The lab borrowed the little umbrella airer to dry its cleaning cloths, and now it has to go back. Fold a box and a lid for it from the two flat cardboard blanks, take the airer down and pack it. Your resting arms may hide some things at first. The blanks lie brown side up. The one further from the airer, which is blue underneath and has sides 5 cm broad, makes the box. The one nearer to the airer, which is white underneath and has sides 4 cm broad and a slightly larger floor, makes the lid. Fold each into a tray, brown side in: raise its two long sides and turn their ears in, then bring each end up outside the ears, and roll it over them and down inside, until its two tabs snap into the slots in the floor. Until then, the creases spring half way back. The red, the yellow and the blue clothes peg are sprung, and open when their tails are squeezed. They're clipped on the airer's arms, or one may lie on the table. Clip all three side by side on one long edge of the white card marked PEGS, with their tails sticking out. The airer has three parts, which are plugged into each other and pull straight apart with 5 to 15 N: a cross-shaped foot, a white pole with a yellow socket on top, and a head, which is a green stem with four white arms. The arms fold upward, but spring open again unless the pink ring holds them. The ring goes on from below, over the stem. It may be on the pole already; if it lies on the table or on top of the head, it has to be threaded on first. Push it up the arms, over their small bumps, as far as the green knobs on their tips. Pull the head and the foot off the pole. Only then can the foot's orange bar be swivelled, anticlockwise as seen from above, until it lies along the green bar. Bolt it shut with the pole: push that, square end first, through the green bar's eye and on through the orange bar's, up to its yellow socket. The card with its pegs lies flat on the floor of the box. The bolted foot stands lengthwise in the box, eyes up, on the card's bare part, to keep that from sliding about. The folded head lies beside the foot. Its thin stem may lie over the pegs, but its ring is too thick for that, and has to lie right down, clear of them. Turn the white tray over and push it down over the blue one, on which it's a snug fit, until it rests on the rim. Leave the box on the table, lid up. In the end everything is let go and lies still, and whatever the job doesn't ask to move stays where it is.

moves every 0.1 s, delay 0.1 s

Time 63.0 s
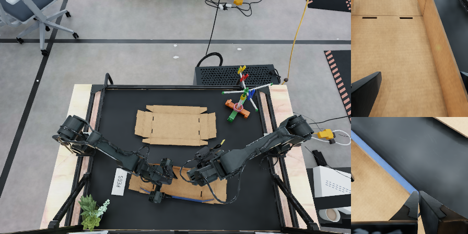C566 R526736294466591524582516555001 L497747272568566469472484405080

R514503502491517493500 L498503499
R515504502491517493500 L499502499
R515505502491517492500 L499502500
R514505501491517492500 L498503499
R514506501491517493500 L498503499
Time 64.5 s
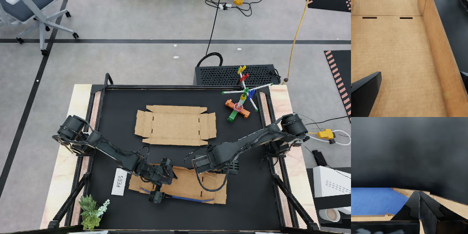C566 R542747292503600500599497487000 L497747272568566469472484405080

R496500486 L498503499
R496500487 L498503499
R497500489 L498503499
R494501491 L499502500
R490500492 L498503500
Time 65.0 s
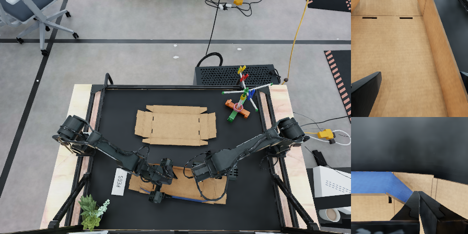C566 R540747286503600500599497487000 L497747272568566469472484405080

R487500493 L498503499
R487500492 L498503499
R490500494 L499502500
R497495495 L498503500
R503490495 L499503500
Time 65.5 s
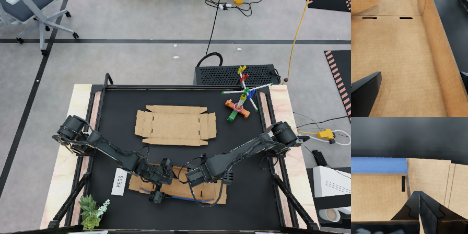C566 R535747282503600500599497487000 L497747272568566469472484405080

R505488494 L499502499
R505487495 L498502500
R505487495 L499502500
R503490496 L499502499
R501495492 L499502500
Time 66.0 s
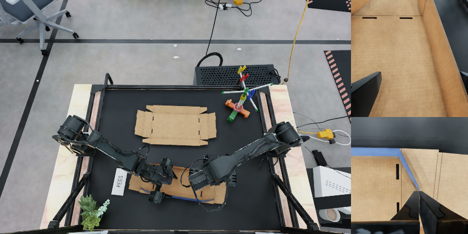C566 R537741279503600501599497487000 L497747272568566469472484405080

R500500488 L499502500
R499500486 L499502500
R500500486 L499502500
R500501486 L499502500
R499501486499500500500 L499502500
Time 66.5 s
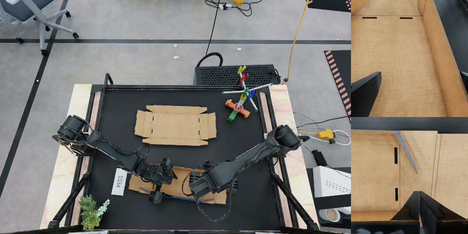C566 R536740273502600500599498487000 L497747272568566469472484405080

R499500486 L499502500
R499500486 L499502500
R500500486 L499502500
R500501486 L499502500
R499500486 L499502500
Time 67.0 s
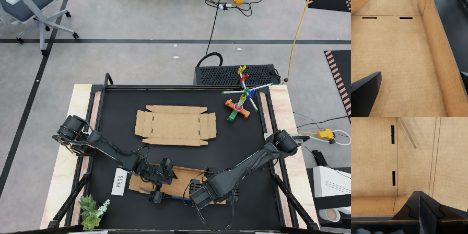C566 R536740266502600500599498487000 L497747272568566469472484405080

R500500486 L499502500
R500501486 L499502500
R500501486 L499502500
R499504487 L499502500
R499507488 L499502500
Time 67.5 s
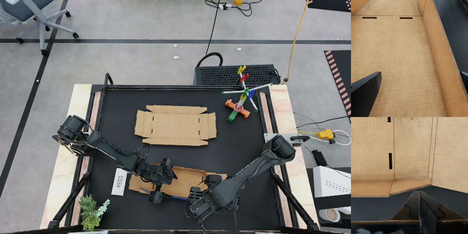C566 R536740259502600500599498487000 L497747272568566469472484405080

R500510489 L499502500
R499508489 L499502500
R500509498 L499502500
R500510507 L499502500
R501512511 L499502500
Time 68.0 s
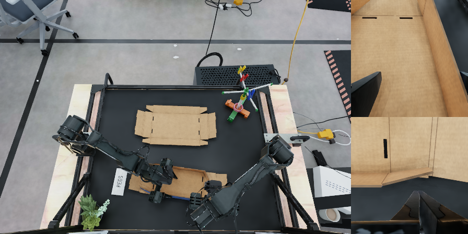C566 R537745255503600500599497487000 L497747272568566469472484405080

R501507507 L499502500
R500503509 L499502500
R499501513 L499502500
R498501516 L499502500
R498501515 L498502499
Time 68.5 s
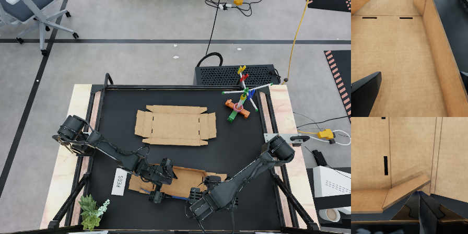C566 R537747259503600500599497487000 L497747272568566469472484405080

R495500514 L499502500
R491500513 L499502500
R489500511 L499502500
R489500511 L498503499
R498496507501500501500 L498502499
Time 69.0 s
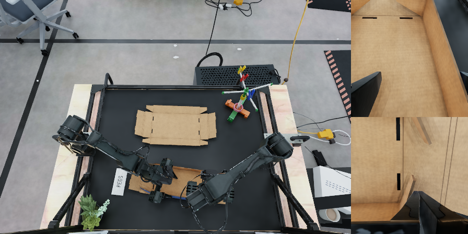C566 R533747266503600500599497487000 L497747272568566469472484405080

R505491503 L499502499
R509489500501500502500 L499502500
R509488500 L499502500
R509488500500501502500 L499502499
R508490500 L499502500
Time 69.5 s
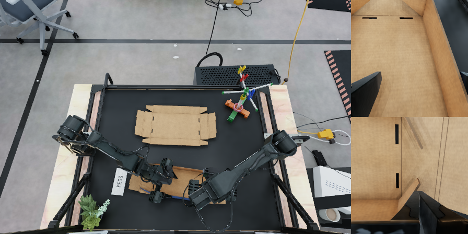C566 R535742266500600500599500487000 L497747272568566469472484405080

R510495502501500504500 L499502500
R513499504501500505500 L499502500
R514501504501500506500 L498502499
R514500504501501506500 L498502499
R514501504502501506500 L499502499
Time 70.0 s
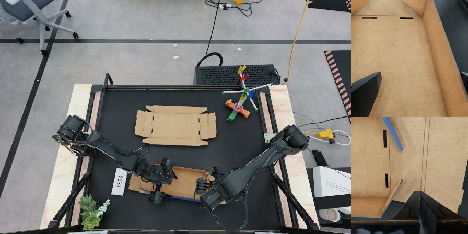C566 R542740267493600501599508487000 L497747272568566469472484405080

R513501503501500506500 L499502500
R513500504501500506500 L499502500
R513500504501501506500 L499503500
R514501504501501506500 L498502499
R514500504501500506500 L498502500
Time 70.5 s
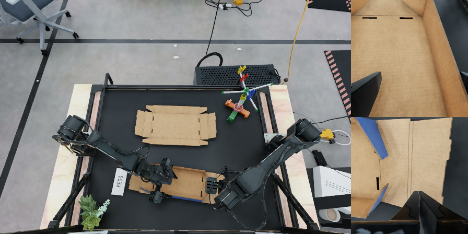C566 R548740269482598503597518487000 L497747272568566469472484405080

R514500504501500506500 L499502500
R513500504501500505500 L499502499
R513502504501501506500 L498503499
R513504503501501507500 L499502500
R513505504502501507500 L499502499
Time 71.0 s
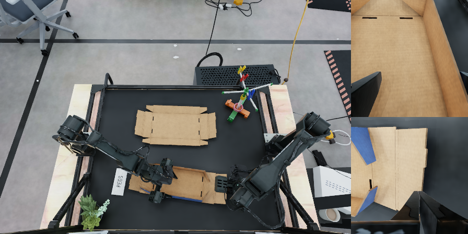C566 R555740270473596504595527488000 L497747272568566469472484405080

R513505504501500506500 L498502499
R510503503501500506500 L499502499
R504507502501500504500 L499502500
R500511502501501503500 L498502500
R498511501 L499503500
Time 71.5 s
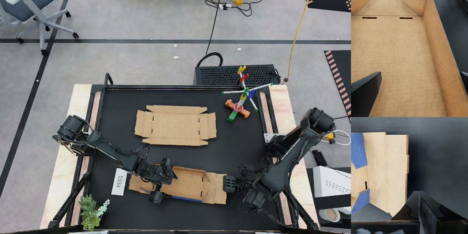C566 R560742271463593506592538488000 L497747272568566469472484405080

R499511501501500502500 L499502499
R499509501 L498502499
R499509501500500502500 L499502500
R499507501 L499502500
R499506501501500502500 L499502500
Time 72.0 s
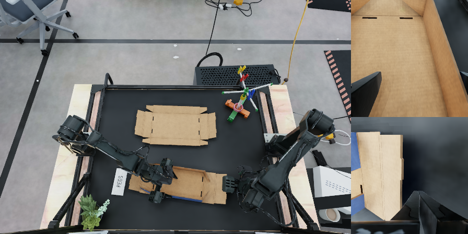C566 R559748271460591506591541488000 L497747272568566469472484405080

R499506501 L499502499
R500506501 L498502499
R500506501 L499502500
R499506501500501501500 L499502500
R499506501 L499502500
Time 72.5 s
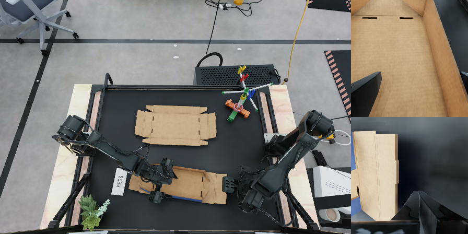C566 R559750271458591506590542489000 L497747272568566469472484405080

R500506501 L498503499
R500506501501500501500 L498502499
R499506501 L499502499
R499506502501500501500 L499502500
R499505502 L498502500
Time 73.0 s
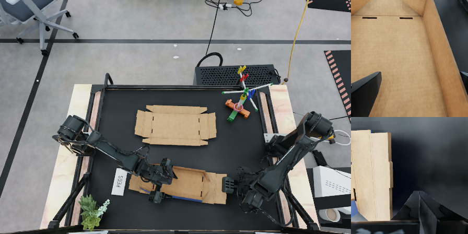C566 R559753271456590507589544489000 L497747272568566469472484405080

R500505501501500502500 L499503500
R499504500 L499502499
R500503501 L499502499
L499502500
L499502500
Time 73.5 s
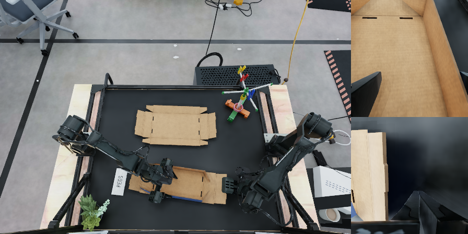C566 R559754271455589507588546489000 L497747272568566469472484405080

hold
L499502500
L499502500
L499502500
L498502499
L498502499
L499502499
L499502500
L499502500
L499503500
L498502499
R494497499500501501500 L498502499
R489494498 L499502500
R486493498500502502500 L499503500
R486494499 L499503500
R488494498500501502500 L498502499
R487497500 L498502499
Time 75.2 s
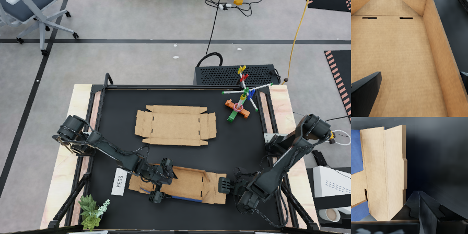C566 R553752271453588508587548487000 L497747272568566469472484405080

R486500501 L499502499
R484500502 L499502499
R485501502 L499502500
R488501502 L499502500
R490497502500500500514 L499502500
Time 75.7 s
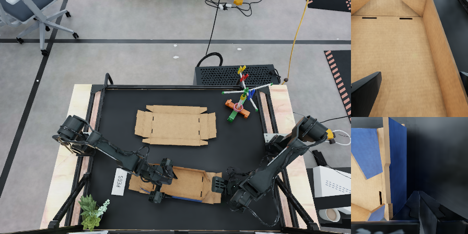C566 R547752272452587509586548487000 L497747272568566469472484405080

R490492501500500501514 L499502500
R492492501500500500531 L499502500
R495494501500501500522 L499502500
R494493501500500500522 L499502500
R491491501500500500511 L499502500
